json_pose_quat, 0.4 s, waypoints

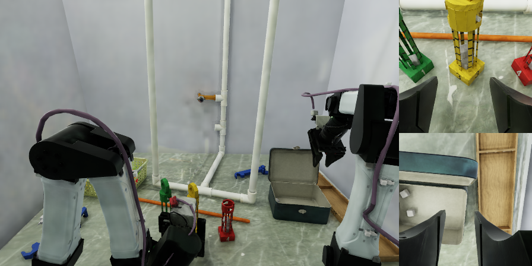R 364 -409 165, 53 -3 -85, -2 -100 2, 34. L 163 35 49, 98 -17 -9, -17 -99 -1, 64. Camera -321 -11 520, 94 3 -35, 3 -100 0
{"right": {"position": [0.364, -0.409, 0.165], "rotation": [0.011, 0.961, -0.006, 0.275], "gripper": 0.034}, "left": {"position": [0.163, 0.035, 0.049], "rotation": [0.053, 0.735, -0.067, 0.673], "gripper": 0.064}}

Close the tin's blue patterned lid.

{"right": {"position": [0.375, -0.419, 0.171], "rotation": [0.012, 0.960, -0.027, 0.280]}, "left": {"rotation": [0.052, 0.735, -0.067, 0.673]}}
